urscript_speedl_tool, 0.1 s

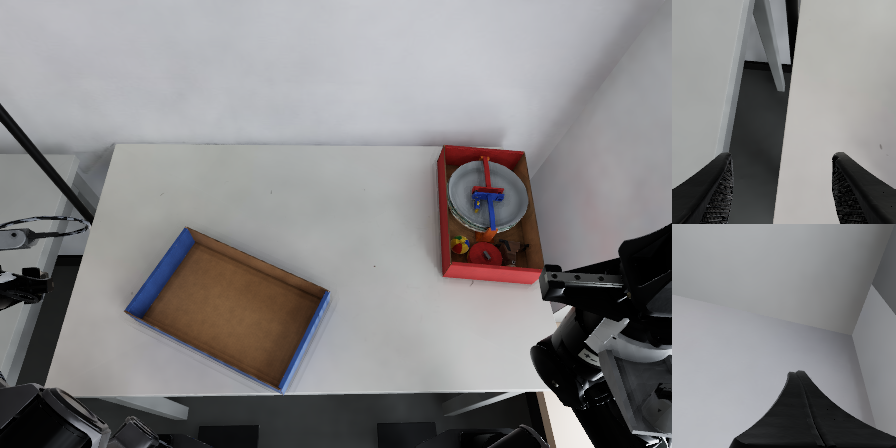R 221 208 117, -15 -97 17, 98 -17 -11, 0. L -493 681 257, -14 84 52, 99 7 15, 56. Camera 850, 3 87 48, 100 -3 0

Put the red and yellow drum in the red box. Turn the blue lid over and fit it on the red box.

speedl(in_tool([0.000, 0.000, 0.000, 0.05, -0.02, -2.00]), a=5) # right
rq_move(255) # right
speedl(in_tool([0.001, 0.005, 0.000, 0.00, 0.00, 0.00]), a=5) # left
rq_move(105) # left
